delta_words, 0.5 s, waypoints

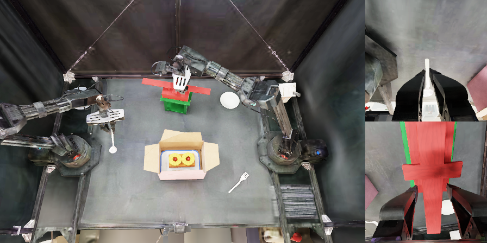R 14 860 561, 0 100 -1, 20 1 98, 45. L -300 935 376, 5 96 -26, 98 1 20, 5. Camera 1033, 1 91 42, 100 -1 0

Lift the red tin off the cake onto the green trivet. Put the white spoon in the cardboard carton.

R right 38 up 46 near 30 tipaway 0 open 1 L right 25 up 15 near 8 tipaway 1 cw 10 tipright 3 close 5
